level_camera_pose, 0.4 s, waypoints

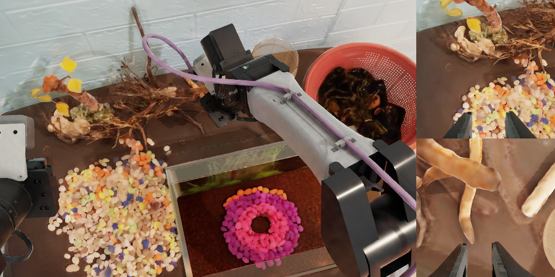R 28 684 360, -15 93 34, 78 -9 62, 16. L -247 518 172, -3 72 69, 100 0 5, 21. Camera 754, 0 92 38, 100 0 0
R507671340485593534578491562016 L438630293497572569600500505021

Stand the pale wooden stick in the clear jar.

R505674338483596524573496568015 L438630293497572569600500505022
